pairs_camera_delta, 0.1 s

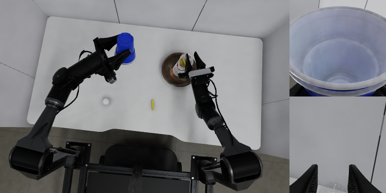R 190 -163 796, -20 -96 18, 98 -20 2, 28. L -68 -160 616, 86 -48 -15, -41 -84 34, 55. Camera 1017, 0 -16 -99

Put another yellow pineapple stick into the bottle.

R: position x=-3 y=+14 z=-17 rotation rx=-0.2 ry=-1.4 rz=-0.6 grip=+16 | L: position x=+0 y=+0 z=+0 rotation rx=+0.0 ry=-0.1 rz=+0.1 grip=-1
